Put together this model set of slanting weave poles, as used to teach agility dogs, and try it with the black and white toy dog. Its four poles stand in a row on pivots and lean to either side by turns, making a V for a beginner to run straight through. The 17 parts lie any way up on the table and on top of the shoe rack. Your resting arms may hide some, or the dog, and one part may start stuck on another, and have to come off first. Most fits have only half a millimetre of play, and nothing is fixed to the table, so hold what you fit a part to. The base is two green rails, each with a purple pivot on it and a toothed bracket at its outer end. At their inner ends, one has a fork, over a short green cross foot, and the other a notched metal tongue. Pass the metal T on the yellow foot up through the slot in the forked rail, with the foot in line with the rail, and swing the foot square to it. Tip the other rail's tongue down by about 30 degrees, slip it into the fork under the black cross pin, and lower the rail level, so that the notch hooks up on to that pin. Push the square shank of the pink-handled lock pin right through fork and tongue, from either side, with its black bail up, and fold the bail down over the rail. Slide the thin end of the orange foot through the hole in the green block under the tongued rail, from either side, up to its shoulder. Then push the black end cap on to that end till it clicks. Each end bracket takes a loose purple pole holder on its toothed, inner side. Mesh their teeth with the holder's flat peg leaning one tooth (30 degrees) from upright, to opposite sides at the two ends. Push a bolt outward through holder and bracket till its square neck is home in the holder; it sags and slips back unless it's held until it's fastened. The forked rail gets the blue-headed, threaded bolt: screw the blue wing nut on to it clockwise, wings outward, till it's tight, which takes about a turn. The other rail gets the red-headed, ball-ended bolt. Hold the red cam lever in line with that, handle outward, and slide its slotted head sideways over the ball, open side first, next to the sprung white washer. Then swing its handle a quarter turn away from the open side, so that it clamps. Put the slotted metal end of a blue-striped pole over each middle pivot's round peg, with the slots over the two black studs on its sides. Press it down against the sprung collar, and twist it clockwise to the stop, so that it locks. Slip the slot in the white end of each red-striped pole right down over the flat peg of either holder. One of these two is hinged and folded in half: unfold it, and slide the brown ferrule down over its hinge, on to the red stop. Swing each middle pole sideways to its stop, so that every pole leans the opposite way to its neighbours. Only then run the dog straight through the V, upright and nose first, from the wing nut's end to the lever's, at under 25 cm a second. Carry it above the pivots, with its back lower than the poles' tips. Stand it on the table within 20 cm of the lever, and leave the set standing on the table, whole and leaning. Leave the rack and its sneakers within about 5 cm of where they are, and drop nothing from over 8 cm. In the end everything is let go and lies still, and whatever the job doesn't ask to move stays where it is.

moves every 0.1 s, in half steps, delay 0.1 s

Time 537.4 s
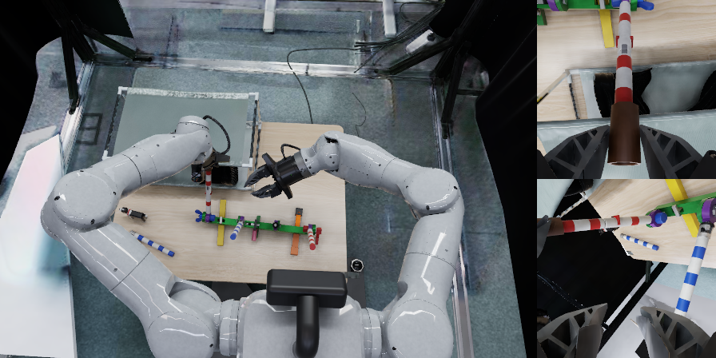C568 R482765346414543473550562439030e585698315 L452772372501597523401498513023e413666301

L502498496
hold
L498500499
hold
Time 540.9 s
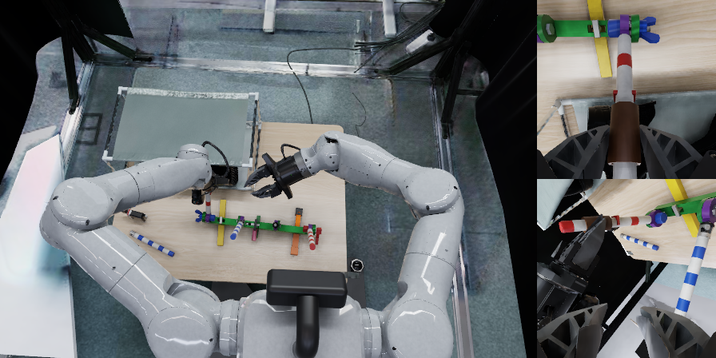C568 R482765346414543473550562439030e585698315 L450789361501597522401498513023e409674301

L501508494
L501508494
L501508494
L500506496
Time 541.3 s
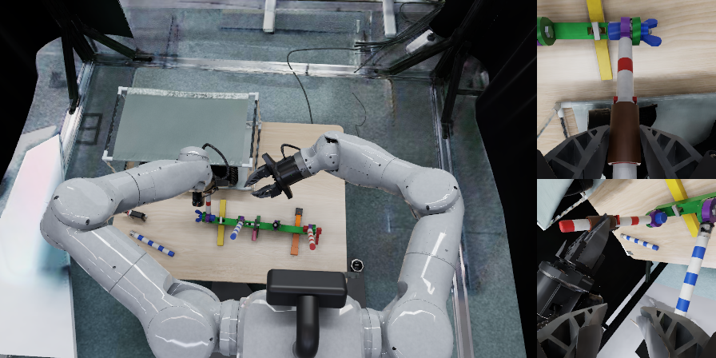C568 R482765346414543473550562439030e585698315 L451790360501597523401498513023e409674301

hold
hold
hold
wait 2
L500500500500500500516
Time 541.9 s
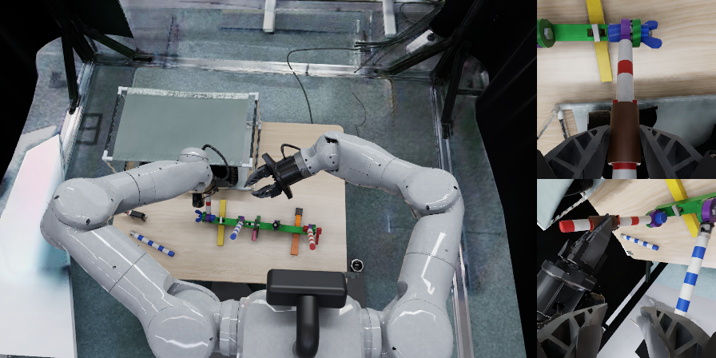C568 R482765346414543473550562439030e585698315 L450791360501597523401498513023e409675301

L500500500500500500516
L500500500500500500512
hold
hold
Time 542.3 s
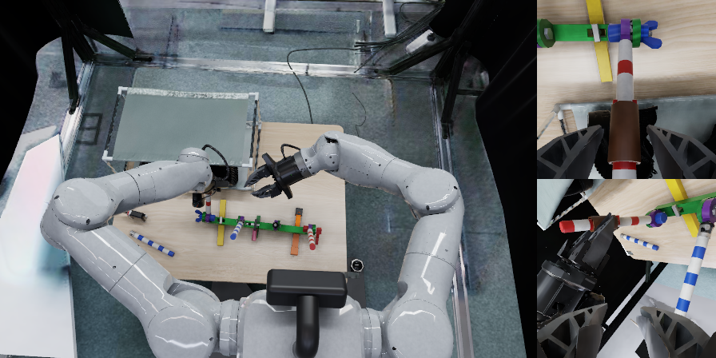C568 R482765346414543473550562439030e585698315 L450791360501597523401498513037e409674300

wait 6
L501474494
L499446488
L497432486
L494434484501496498500
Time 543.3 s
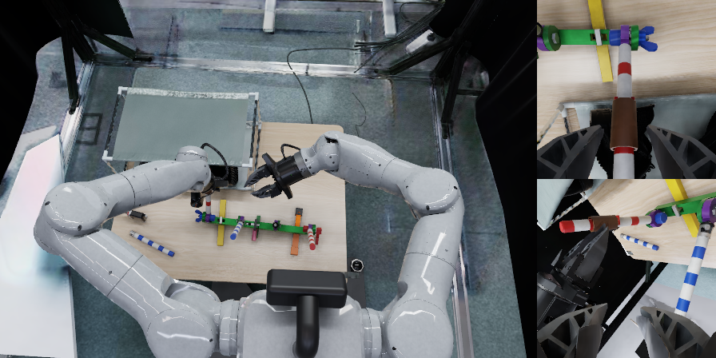C568 R482765346414543473550562439030e585698315 L450783358501597522401498513037e406672296

L472472475497482497500
L452506470497470497500
L464516478496478498500e476524474
L468520479495480498500e479528478
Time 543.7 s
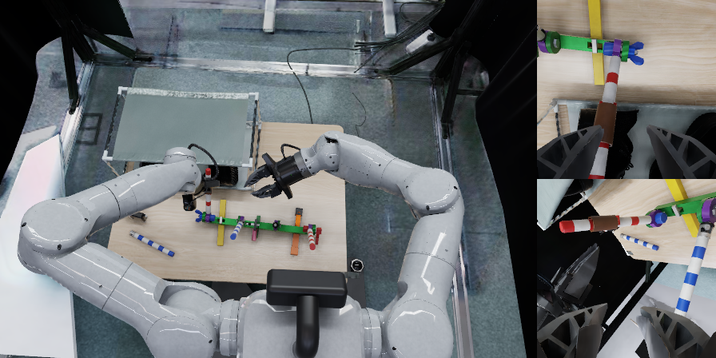C568 R482765346414543473550562439030e585698315 L443781353499598520400499498037e401673288

L458528477495472496500
L462524481496476498500
L461526479495476498500
L451532477495470496500
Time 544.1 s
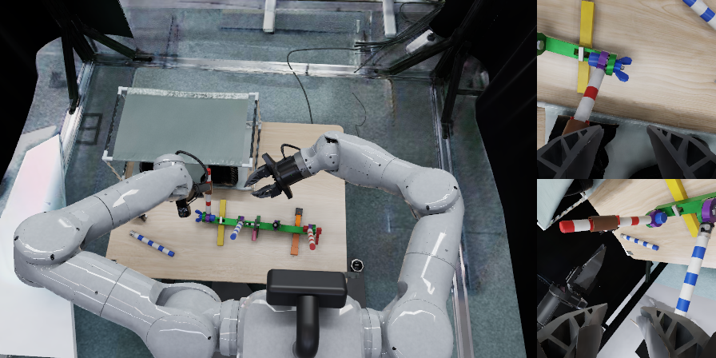C568 R482765346414543473550562439030e585698315 L436785349498598518402502482037e397678284

L457526479496476498500
L459526478496476498500
L452530475495470498500
L459526478495476498500
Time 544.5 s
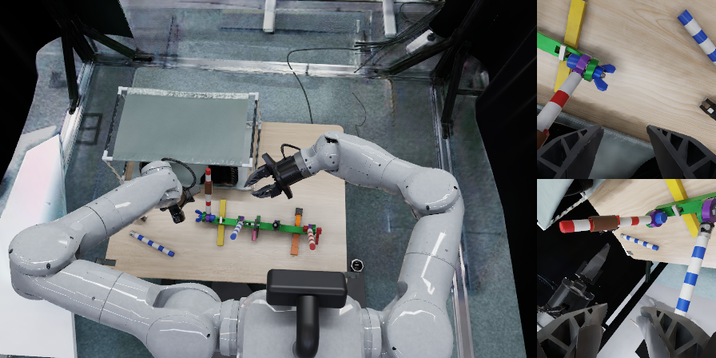C568 R482765346414543473550562439030e585698315 L427792344497599514407503463037e394682279

L460526481496476498500e487528475
L451532477495470498500
L462524481495476496500
L460522482496476498500
